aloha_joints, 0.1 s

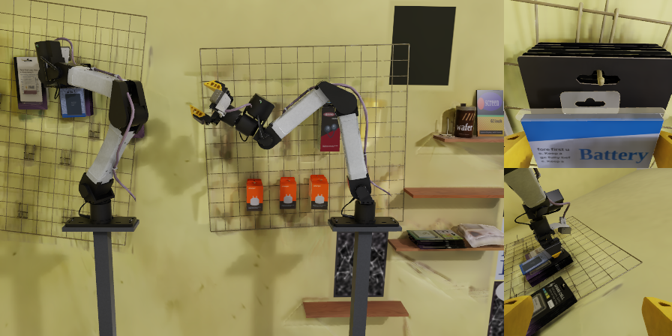R joints 82 103 62 71 2 -70, 76 104 575, 15 85 50, 28 -53 81, 74. L joints 61 56 69 -21 60 5, 251 553 620, 100 1 -8, 1 -100 3, 80. Camera -1370 -4 667, 98 -4 -21, -3 -100 1
[1.061, 0.983, 1.203, -0.365, 1.049, 0.093, 0.85, 1.432, 1.792, 1.081, 1.238, 0.031, -1.227, 0.79]

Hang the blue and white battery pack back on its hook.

[1.052, 0.978, 1.220, -0.355, 1.045, 0.080, 0.72, 1.432, 1.792, 1.081, 1.238, 0.031, -1.227, 0.80]
